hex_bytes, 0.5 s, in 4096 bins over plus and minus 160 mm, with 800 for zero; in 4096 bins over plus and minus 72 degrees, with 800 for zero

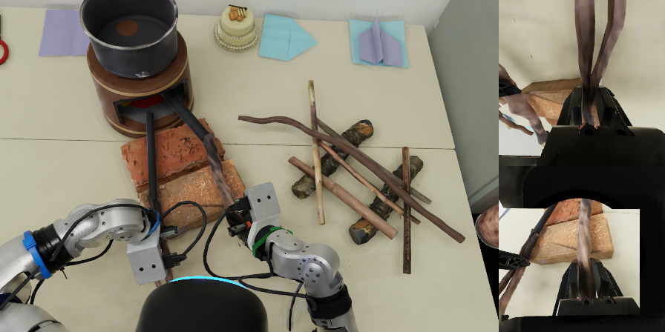R 30 778 293, -50 59 63, 86 28 43, 18. L -103 787 246, 22 97 13, -95 24 -20, 15. Camera 847, 7 89 45, 100 -7 0

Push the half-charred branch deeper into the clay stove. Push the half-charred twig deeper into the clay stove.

7FA8127FE7F97FD801FFF80C7CD73D800800800FFF
